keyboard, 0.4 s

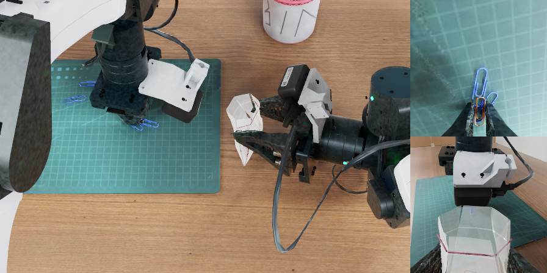R 37 645 389, -92 19 35, 36 2 93, 48. L -121 698 438, -3 100 -7, -22 -8 -97, 12. Camera 715, -3 87 50, 100 3 0

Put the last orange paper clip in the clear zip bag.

R> x5 L> d3 r42 w10 i5 l2 x12
